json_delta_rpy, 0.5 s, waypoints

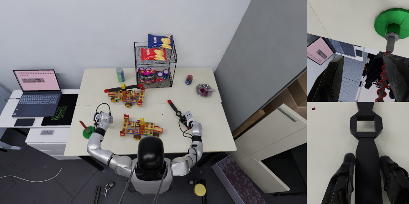R 394 -241 36, 66 39 -64, 51 -86 -1, 28. L 339 384 138, 28 56 -78, -95 3 -31, 49. Camera -157 8 1169, 53 -2 -85, -1 -100 2

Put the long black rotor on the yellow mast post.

{"right": {"grip": 0.00}, "left": {"position": {"x": 40.3, "y": -71.0, "z": 55.9}, "rotation": {"roll": -27.2, "pitch": -23.3, "yaw": 8.1}, "grip": 0.60}}
